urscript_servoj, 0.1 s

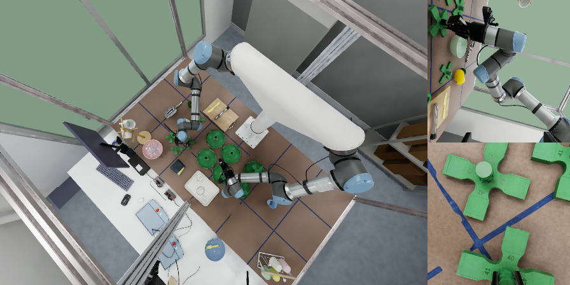R joints 51 -73 88 -73 122 83, 544 -421 48, 1 0 -100, -56 -83 -1, 24. L joints -44 -156 -37 -234 -136 -144, 464 -57 349, -35 -94 -5, 22 -13 97, 88. Camera 554 -51 1503, -13 -12 -98, -67 74 0
servoj([0.8882, -1.2658, 1.5332, -1.2743, 2.1243, 1.4478]) # right
rq_move(185) # right
servoj([-0.7604, -2.7215, -0.6378, -4.0873, -2.3688, -2.5136]) # left
rq_move(0) # left

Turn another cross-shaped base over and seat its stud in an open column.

servoj([0.8919, -1.3766, 1.7250, -1.1158, 2.1019, 1.5975]) # right
rq_move(255) # right
